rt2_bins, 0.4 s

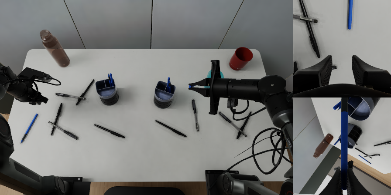R 299 -173 276, 37 72 -59, -86 2 -51, 6. L 344 437 104, 8 5 -100, 32 94 8, 33. Camera 11 -8 863, 40 -1 -92, -3 -100 0

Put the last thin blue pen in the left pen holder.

0 125 145 134 152 156 116 255 113 150 104 130 158 131 169
